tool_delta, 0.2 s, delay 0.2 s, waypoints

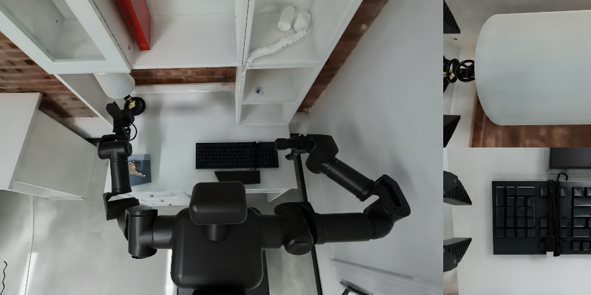R 326 1080 385, -7 99 15, -1 -15 99, 48. L -522 1021 659, -22 34 91, 97 1 23, 104. Camera 1154, -1 94 35, 100 1 0

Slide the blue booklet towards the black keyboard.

R500500500500500499502 L504500499500500500499
